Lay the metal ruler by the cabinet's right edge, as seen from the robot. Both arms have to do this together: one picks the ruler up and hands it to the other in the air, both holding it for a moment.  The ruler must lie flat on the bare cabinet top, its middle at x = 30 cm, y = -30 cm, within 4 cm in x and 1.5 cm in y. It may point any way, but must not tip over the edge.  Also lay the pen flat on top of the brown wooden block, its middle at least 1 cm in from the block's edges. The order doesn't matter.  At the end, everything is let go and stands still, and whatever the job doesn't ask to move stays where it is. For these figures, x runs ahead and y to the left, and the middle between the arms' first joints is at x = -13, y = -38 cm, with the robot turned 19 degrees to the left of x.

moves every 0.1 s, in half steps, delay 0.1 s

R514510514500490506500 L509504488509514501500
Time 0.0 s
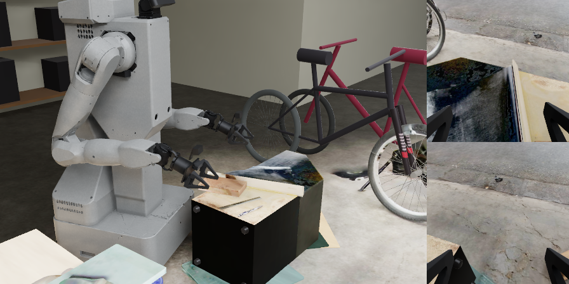C520 R502675623587536466463501407089e356667686 L544678741587536466464499407089e393666792

R527518533502478512500 L515512477518528504500
R535524538501470515494 L523510477524534502500
R536520536500472513494 L526512478524534502500
R534522535499472515493 L524516479525534504493
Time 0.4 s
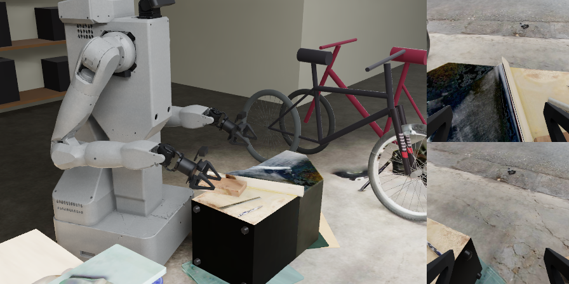C520 R506678627588541476473500404087e357668679 L546678737580540456450506414089e402668801

R535524538501472515500 L521518475523534505493
R536524536501472515495 L525516480524534502493
R535524532499474515500 L525516480524534502500
R534526535499472515494 L525518480527534503500
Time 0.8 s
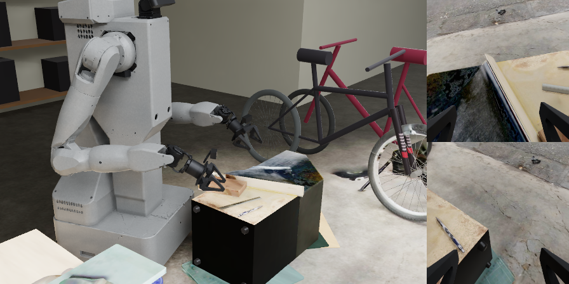C520 R513684635586551495494499400078e362670665 L550681731565551444428517433080e422666816

R534528535499472515500 L528516484527532503500
R535530532500474517494 L528518484526532501495
R535530532500474517500 L531518485526532501495
R535528532497474516494 L529520485526532501494
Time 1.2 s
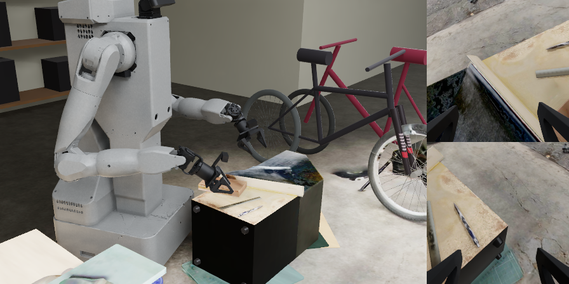C520 R519690642580560509511501401072e369671654 L553684726551561440415524453077e440663826

R534530530497474516500 L531518485525530499500
R534534530498476518493 L533518486525530499495
R536534530496476518495 L531520485525532499500
R538534529495474517493e571488432 L533520484525532499495
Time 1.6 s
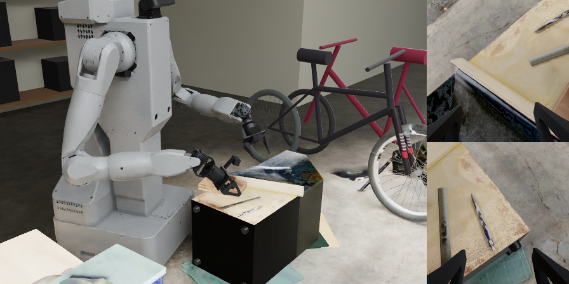C520 R525697650569568523528504404064e379671642 L555689722536573441407528478070e459656830

R537534527495474517500e574484435 L536520483525532498500
R537536521493476517494 L536522481526534497495
R540538522493478515500 L535524479526536497500e587474471
R537536525492478513493 L534524481525534498495e580476467
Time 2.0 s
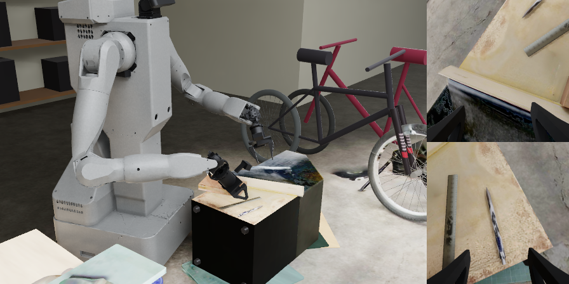C520 R532707658554577534546507412055e395668631 L559694717521583448404529506063e477650828

R531532521494482513495 L533520484523528498500e569480467
R525524516495484510500 L529514485518522498500
R517512505496492506500 L520504491508512497500
R514508503495494504500 L511506490504508499500
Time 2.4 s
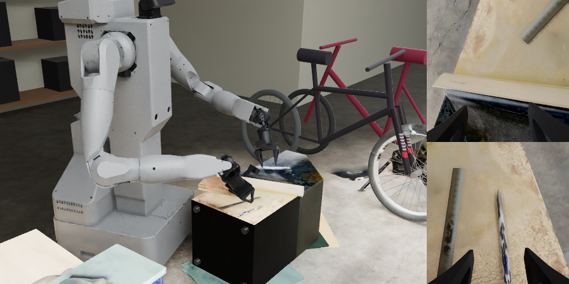C520 R537713664543582538556509417049e406666627 L563699716513590458407527527059e488647824

R508514510498492505495 L501516491507510502500
R505520515498490507495 L501520491509510501500
R509514507498492505500 L506510487504508499500
R511508507497494503500 L507506489504508499500
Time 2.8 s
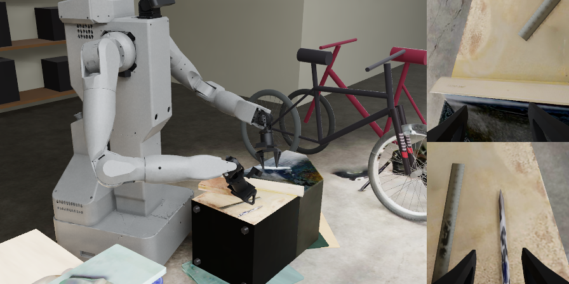C520 R538716665538584538560510420044e411665625 L564700714511591461410525534059e492646821

R509506507497494503500 L504510492504508501500
R507510512497494503500 L504512492506508500500
R505510513499494503500 L501512491504506501500
R503504509 L500508494
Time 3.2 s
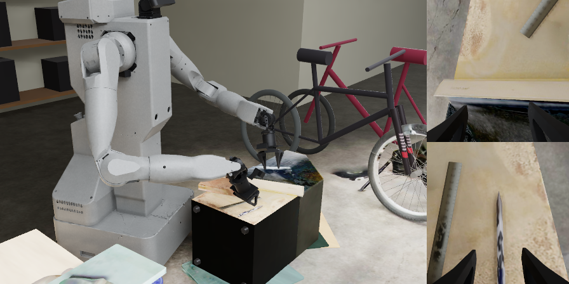C520 R540718665535586538562509422044e415664624 L566701713510593464412525540059e494645819

R502500506 L498504494
R499500504 L497506497
R498502505 L497506499
R498502505 L497506497
R498502505 L497506497
R498500505 L497506497
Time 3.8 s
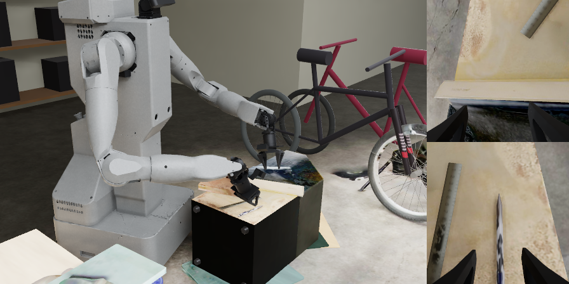C520 R541718666534586538563509423044e416664625 L566701713509593464412525540059e495645818

L497504497
L497504499
L497504499
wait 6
R499522498500498500494
R497542497500498500494
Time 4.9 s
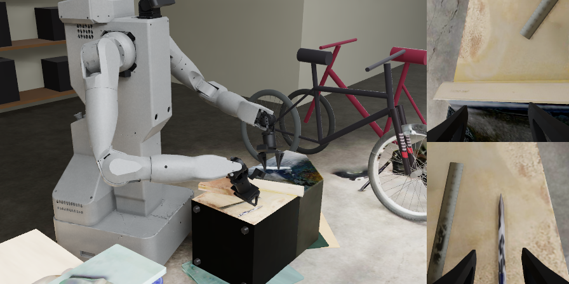C520 R541718666534586538563509423044e416664625 L566702713509593464412524540059e494645818

R497540497501500502488
R497526499501500502488
R500514500500500500490
R500510500
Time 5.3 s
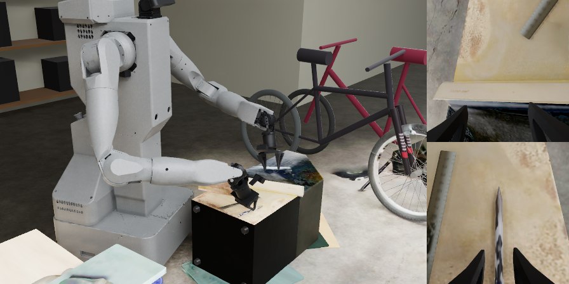C520 R541724666533586539564510424026e416664626 L566702713509593464412524540059e494645818

R500510500
R501510497
R502510499
R500508500
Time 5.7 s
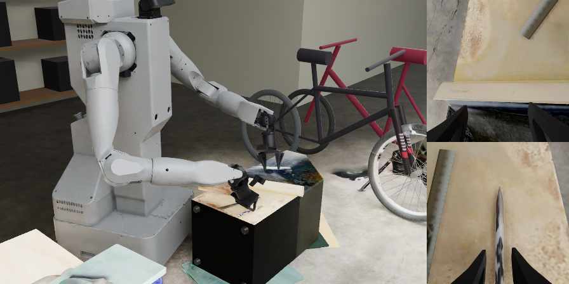C520 R541725666533586539564510424025e417664626 L566702713509593464412524540059e494645818

R500504500500500500494
R499502498500500500494
R499502498500500500488
R499502498499500498490
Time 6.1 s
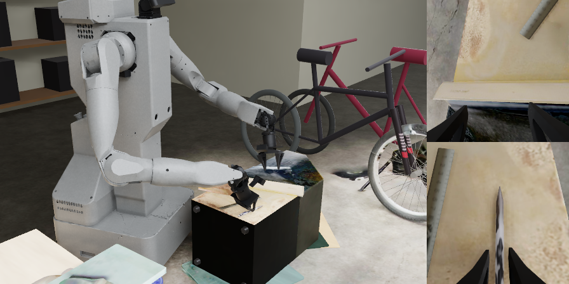C520 R541726666533586539564510424017e417665627 L566702713509593464412524540059e494645818

R499502498499500498492
R501502497500500500495
R499502498498500501495
R499502498498502501495
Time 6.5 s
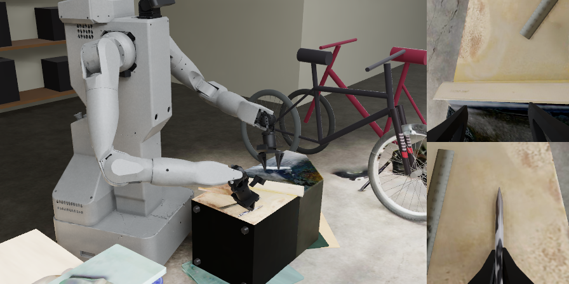C520 R541726666534586539564510424007e417664626 L566702713509593464412524540059e494645818

R499502498500500500495
R499502498500500500504
R499486498
R499470498
R499444498
R499426498
R500438494
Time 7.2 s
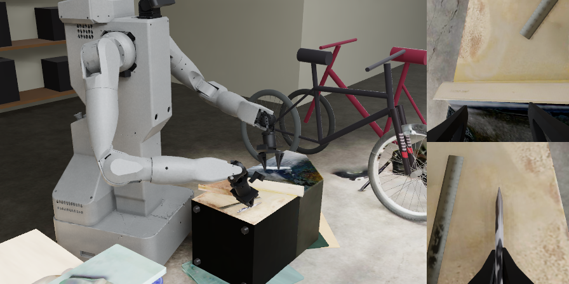C520 R540720667533586539564510424007e416664625 L566702713509593464412524540059e494645818

R505454492
R504478494
R501492496
hold
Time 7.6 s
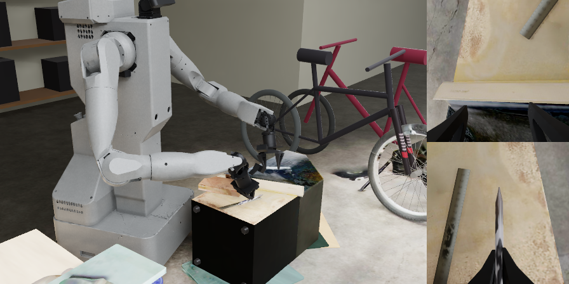C520 R541713666534586538564509424007e416663623 L566702713509593464412524540059e494645818

hold
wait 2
R477498519500498500500
R455496542500494500500
R443496555500490500500
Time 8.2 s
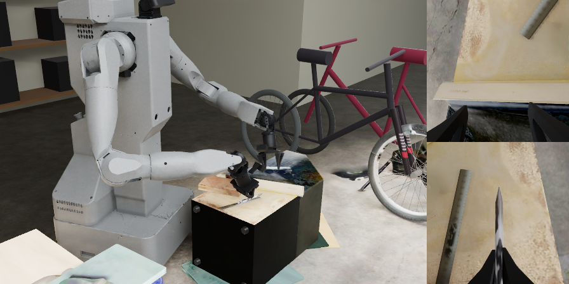C520 R539711668534586539565509424007e415663622 L566702713509593464412524540059e494645818

R453510540501494502500
R457510535501496502500
R457502539498496501500
R448498551498492501500
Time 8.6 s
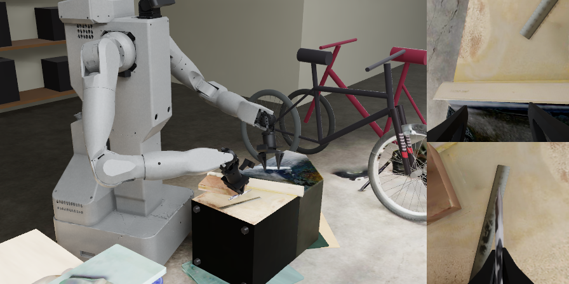C520 R530711677531586541568510428007e409664623 L566702713509593464412524540059e495645818

R461500540500494500500
R461504540500494500500 L487508488506510500494
R461502544497494499500 L473516473511518500494
R455500557497492499500 L467518461513522500500
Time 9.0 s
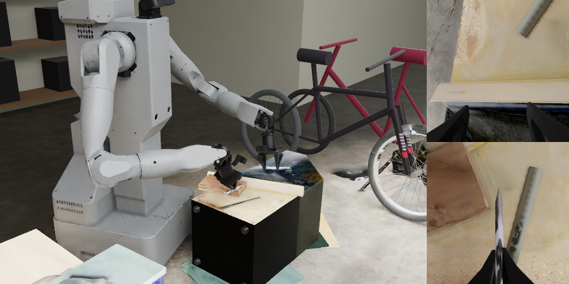C520 R523711685530586542572509431007e405666625 L564704712508594467413523545055e495645817

R464504547 L482504468506514498500
R469504560503494503500e464540600 L486502473508514497500
R472502576503494503500 L480510475512516498500
R465500591505488502500 L477514470515520499500
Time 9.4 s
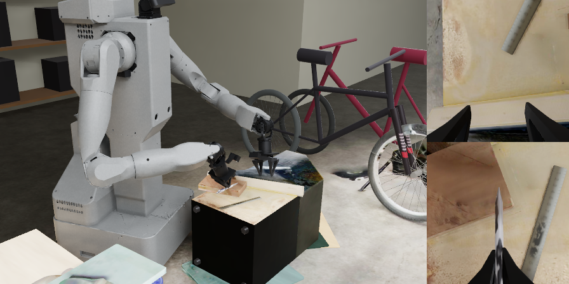C520 R516711693527587541575508434007e399670636 L559707707504596473420519556053e498646812

R481496560504494499500e490512538 L483506470506514500500
R490502550499494498500 L485504471506514500500
R500504553499494498500 L483510476510516498500
R497504573500490500500 L480514475514518497500
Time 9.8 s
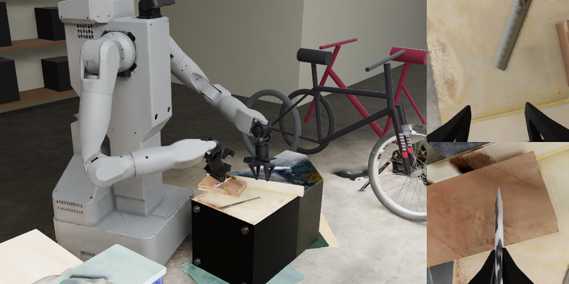C520 R512712705524586544578509439007e397673645 L554710702502598480427515566053e500647807

R498500560502492499500 L484508474508514499500
R508514533 L484508472506516500494
R506532517e492508548 L486510478510516498494
R501542515498500501500e487508553 L489510481512516498500
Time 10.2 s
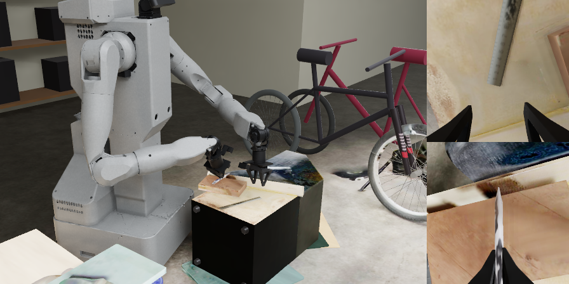C520 R511712716522586547582510443006e399674651 L550713698500599486434511574050e502647802

R494532525 L486506479508514499500
R489516527505496502500 L489504481506512500500
R496506508 L493506486506510500500
Re491504533 L494506489506510500500
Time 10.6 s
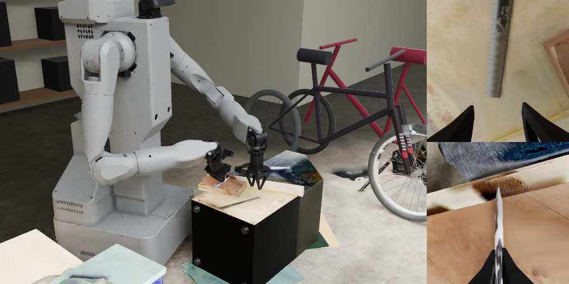C520 R512718719523586546582509443006e397676658 L547715695500600493442506581047e504647797

R501504497e490504542 L491506488506510500500
R500504506 L493504488506510500500
R492502520 L493504488506508500500
R496502506 L496502489504508499500
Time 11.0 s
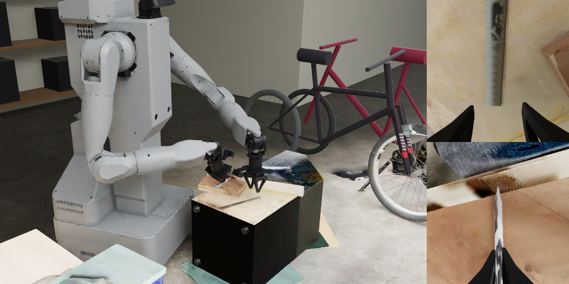C520 R513718717523586545581508443006e396676662 L545717694500600498447501585047e505647794

Re494502530 L497500492
Re494502530
R500504506
R498502511
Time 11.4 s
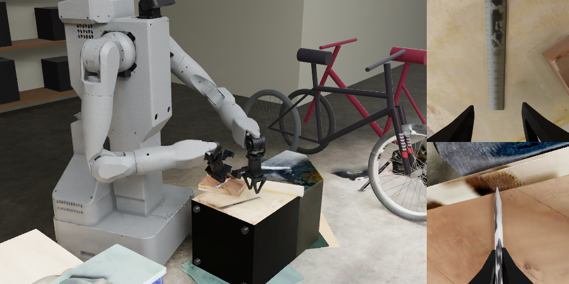C520 R512718717523586546582509443006e395676666 L544718692500600500450500587047e505647792

R499502503
hold
hold
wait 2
R500502500500500500525
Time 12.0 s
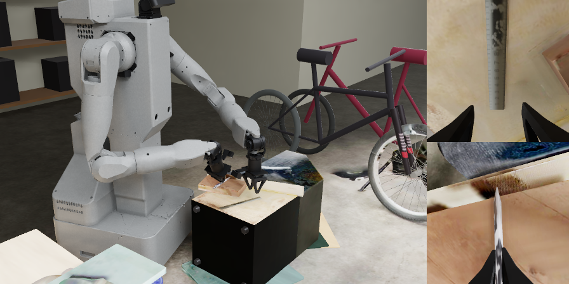C520 R512718718522586546582509443006e395676666 L545718692500600500450500587047e506647792

R500502500500500500525
R498502501500500500517
hold
hold
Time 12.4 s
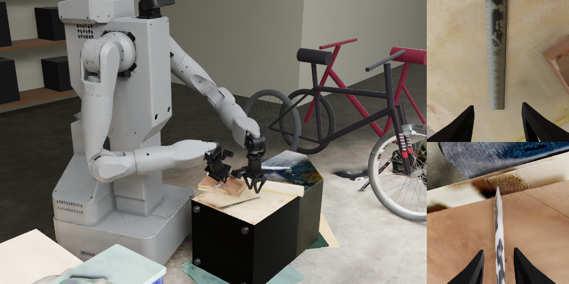C520 R512718718522586546582509443029e394676666 L545718692500600500450500587047e506647792

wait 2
R499470492501504497500
R496442484504508494500
R496438482504508492500e471500525
R486462460505512490505e446496539 L502522499500500500494
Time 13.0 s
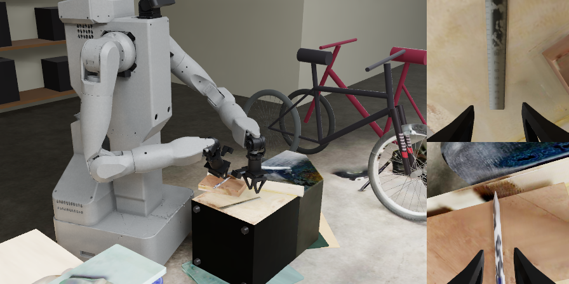C520 R512711716526584547580508441029e392676667 L545718692500600500450500587047e505647792

R475480449509516488505 L501544497500500500494
R467490463510514492500 L499546496501500502488
R467498450507514491500e433488537 L489532498501502502492
R474498439508516487500e433486545 L490520497
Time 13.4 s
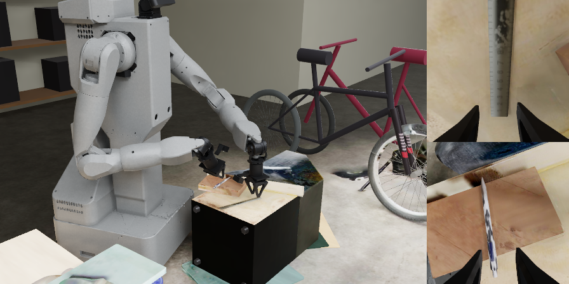C520 R508707706537580547575505434032e381675673 L546724692501600500450500586034e505648790

R477496442508516487500 L495514498
R470502451509514490507 L497510497
R475500443509514488507 L497510497
R483500436507516489500 L496510499
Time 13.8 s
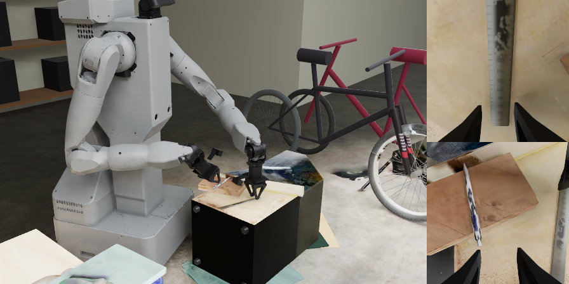C520 R505707694550573546567501426036e370673679 L546725692501600500450501587032e504649790

R494504441509516488500 L494510500
R506504440512518485500 L493510498
R508504452510514486500 L495508498
R519512453509516488507 L495508498
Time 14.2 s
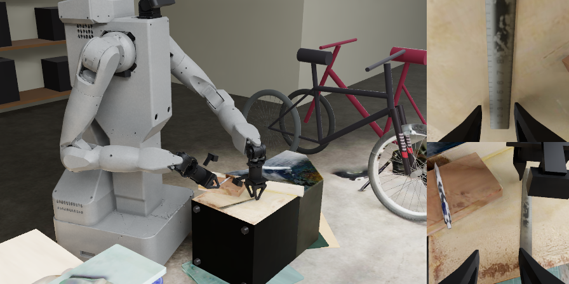C520 R505706680562565543558499418038e366671682 L546726692501600500450501587032e504649790

R532512452510518486507 L495508498
R533510461508516487500e516504503 L496508499
R517504483504506494500e507504489 L494506500501500502494
R506498498 L494506500501500502494
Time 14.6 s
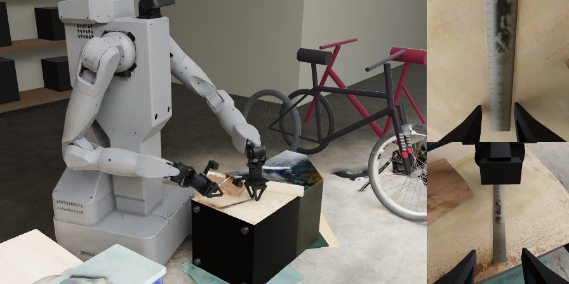C520 R508709671572558539548500412044e367671686 L546727692501600500450501587032e504649789

R504496499 L495504498501500502488
R504496499 L495504498501500502488
R504498499 L495502498500500500488
L496502499500500500489
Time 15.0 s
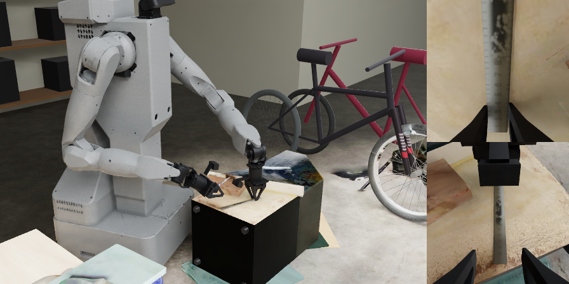C520 R509709671572557539548500412044e367671684 L546727692501600500450500587020e504649789

L496502499500500500494
L496504501500500500494
L496488501501500502494
L496472501501500502504
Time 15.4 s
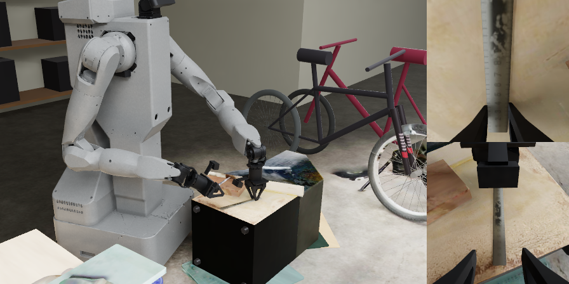C520 R509709671572557539548500412044e367671684 L546727692501600500450500587020e504649789

L497460499
L502458499
Re492500484 L507462502
Re493500481 L505470502
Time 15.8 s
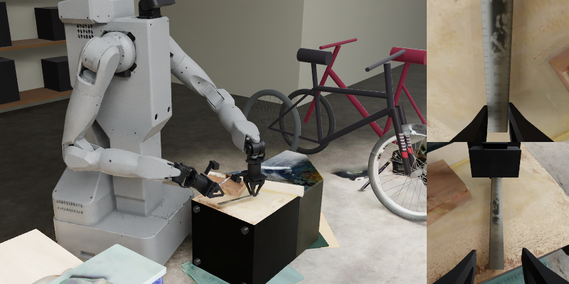C520 R509709671572557540549500413044e367671684 L544721691500600501451499587020e505648790

L501478502
R499500496 L499484503
L499484503
L501484502
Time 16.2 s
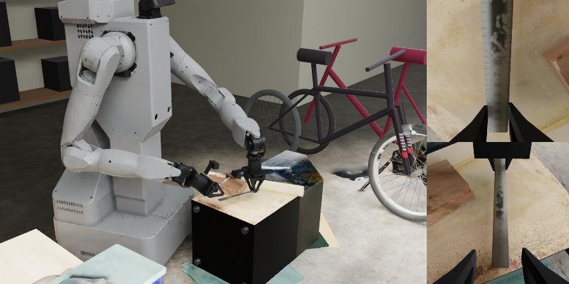C520 R509709672571557541550500413044e366671682 L544717691500600501451499587020e506646791

L503482501e515484507
L503484501e515482507
L507486502
Re497500491 L504494501
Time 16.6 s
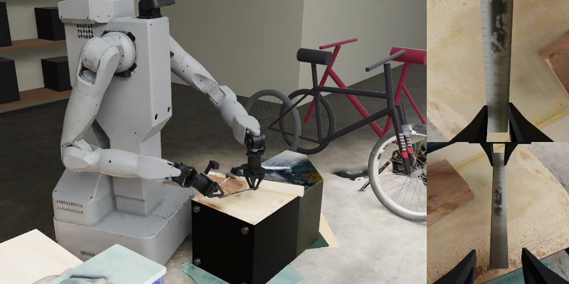C520 R509709672571557540549500413044e366671681 L544714692499600501451499587020e508645792

Re497500491
hold
hold
hold
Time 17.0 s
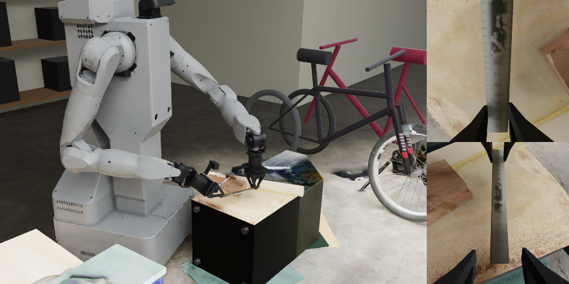C520 R509709671572557540549500413044e366671681 L545714692500600501451499587020e508644792

hold
R513510506500500500494
R523518511500500500494
R528520513500500500494
R525516510
R520512508
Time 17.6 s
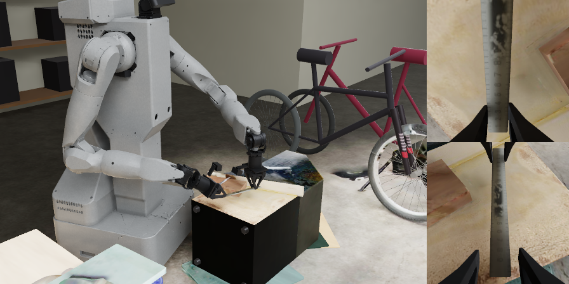C520 R512712673571557540549501413038e369672681 L545714692500600501451499587020e508644792

R515510505
R515510505e510504488
R515510507e510504486
R513510506
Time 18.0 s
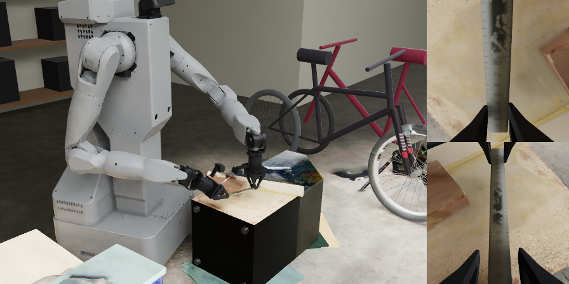C520 R515714675572557540549500413037e371673681 L545714692500600501451499587020e508644792

R511508500
R506506500500498500494
R504504499500498500494
R504500499499500498488
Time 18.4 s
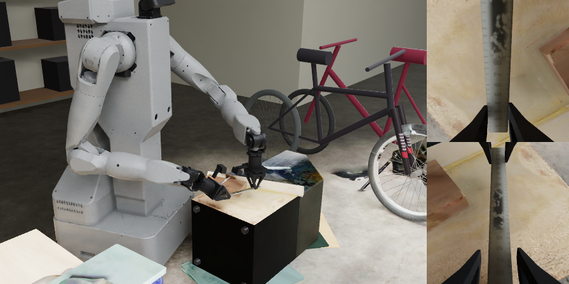C520 R517715675571557540549500413033e373673680 L545714692500600501451499587020e508644792

R502500499499500498488
R500500500500500500488
R500502500500500500489
R500502500500500500494
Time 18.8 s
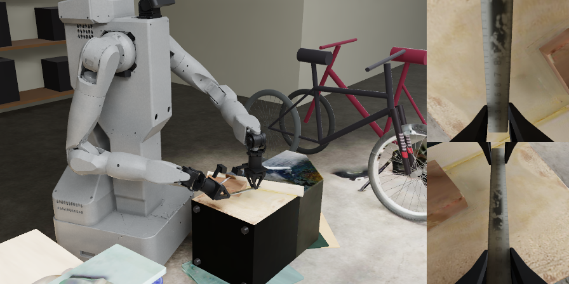C520 R517715675572557540549500413020e373673679 L545714692500600501451499587020e508644792

R500502500500500500489
R500502500500500500494
R500502500500500500494
R500502500500500500494
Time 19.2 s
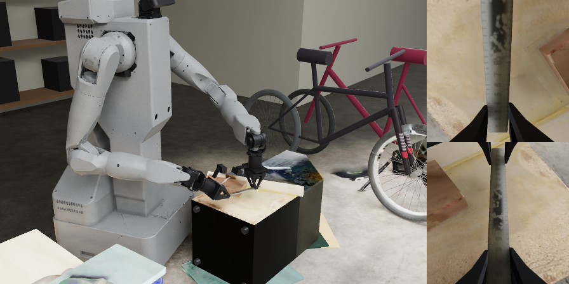C520 R517715675572557540549500413020e373673679 L545714692500600501451499587020e508644792

R500502500500500500504
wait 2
L502500499500500500523
L500500500500500500523
L500500500500500500516
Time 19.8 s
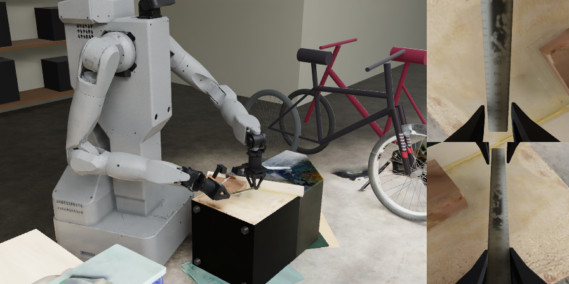C520 R517715675572557540549500413020e373673679 L545714692500600501451499587033e508644792

hold
hold
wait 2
R483502487 L503476501
R464504477 L503454503
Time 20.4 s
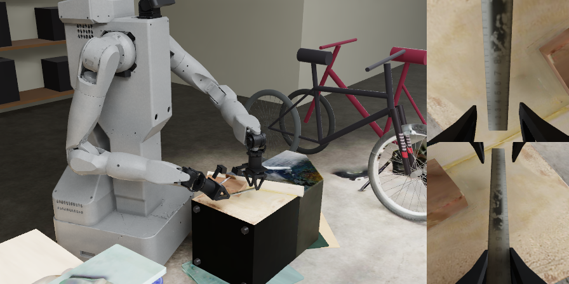C520 R517715675571557540549500413020e373673679 L545714692500600501451499587041e508644792

R452508456500494500500 L512446504
R442518446501488502500 L526448508
R454516449499488503500 L524462508
R467524455498490501500 L523470515e524468515
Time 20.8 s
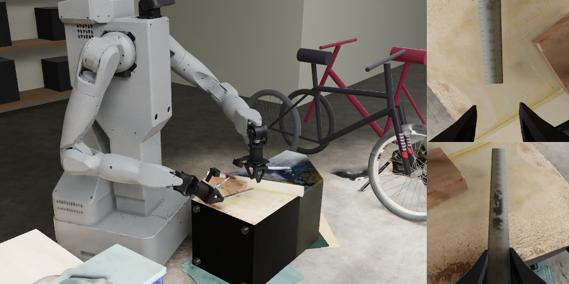C520 R509716667570556543553499415020e368672674 L547705692500600500450500587041e511641794

R473528467500492500500 L522474513e524466515
R474532475501492502500 L526474514
R480524480501494502500 L529474509
R488522485 L512486504
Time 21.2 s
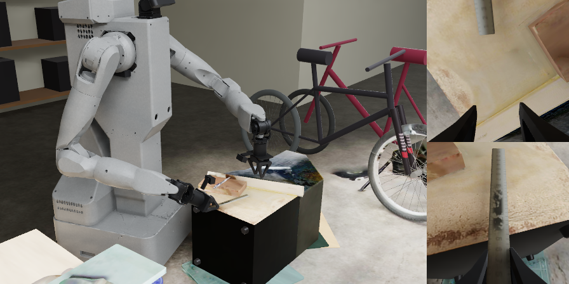C520 R505720661568557547557499418020e366672668 L550701695499600501450499587041e514637796

R495522491
R497522497 Le512482504
R496518501 Le514480503
R498516501 L505498502
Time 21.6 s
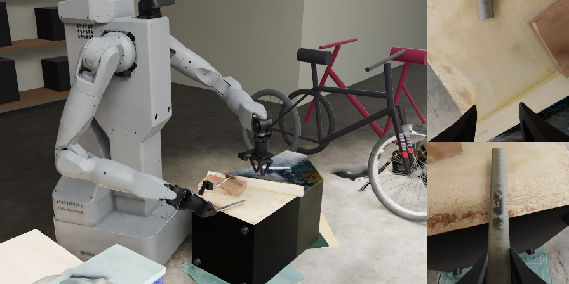C520 R503725659567557547558499419020e365671666 L551699695499600500450499587041e515635797

R498514501 L513490500
R500514500 L508494499
R503510501
R503504501 Le509488501
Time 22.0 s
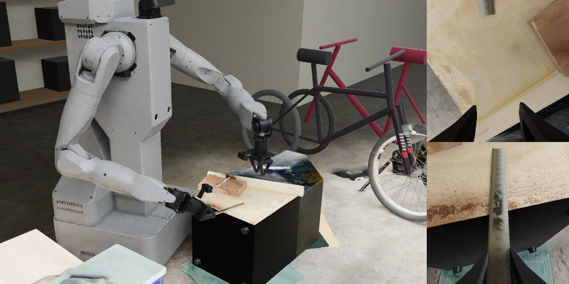C520 R502728658566558548558500419020e365671666 L551699695499600501451499587041e516633797

Le509488501
L504496501
L504494501
L502496499
